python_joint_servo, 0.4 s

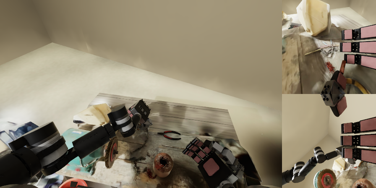R joints 72 -84 -122 -113 139 -48 -5, 385 -262 269, 91 -21 37, 41 67 -62, 37, tips -23 92 161, -33 128 157, -37 149 133, -35 169 108. L joints 26 110 155 37 2 -41 163, 636 40 52, 1 -35 -94, -89 -43 15, 35, tips -22 -98 158, -28 -141 157, -39 -151 125, -38 -170 99. Torso joints 125. Base. Camera 109 1 843, 71 0 -71, 0 -100 0
right.servo_j([1.250, -1.463, -2.131, -1.981, 2.430, -0.844, -0.093])
right.gripper.move(0.037)
right.move_thumb(-0.023, 0.092, 0.161)
right.move_index(-0.033, 0.128, 0.157)
right.move_middle(-0.037, 0.149, 0.133)
right.move_ring(-0.035, 0.169, 0.108)
left.servo_j([0.458, 1.919, 2.711, 0.642, 0.039, -0.724, 2.837])
left.gripper.move(0.035)
left.move_thumb(-0.022, -0.098, 0.158)
left.move_index(-0.028, -0.141, 0.157)
left.move_middle(-0.039, -0.151, 0.125)
left.move_ring(-0.038, -0.170, 0.099)
torso.move(0.125)
base.move(0.000, 0.000, 0.000)

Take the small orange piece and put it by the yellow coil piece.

right.gripper.move(0.036)
right.move_thumb(-0.022, 0.092, 0.160)
right.move_index(-0.033, 0.129, 0.157)
right.move_middle(-0.037, 0.150, 0.133)
right.move_ring(-0.035, 0.170, 0.108)
left.servo_j([0.463, 1.937, 2.721, 0.591, 0.057, -0.687, 2.810])
left.gripper.move(0.033)
left.move_index(-0.028, -0.142, 0.157)
left.move_middle(-0.040, -0.150, 0.124)
left.move_ring(-0.038, -0.169, 0.098)
